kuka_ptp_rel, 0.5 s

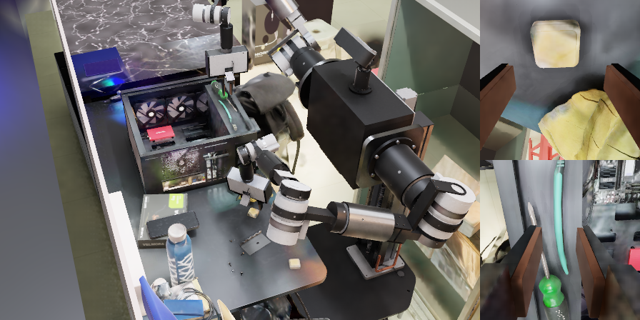R joints 56 58 -32 -108 135 82 -26, 301 -371 300, 0 0 -100, 100 -9 1, 20. L joints -18 105 20 -86 -123 57 -130, 326 -44 51, -20 -19 -96, 67 -74 0, 52. Camera 821 1153 1392, -26 -70 -66, -94 35 0

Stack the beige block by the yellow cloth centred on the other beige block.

R: GRIP(17.8)
L: PTP_REL {A1 1.82, A2 -0.36, A3 0.29, A4 0.03, A5 1.59, A6 -0.18, A7 -0.64}
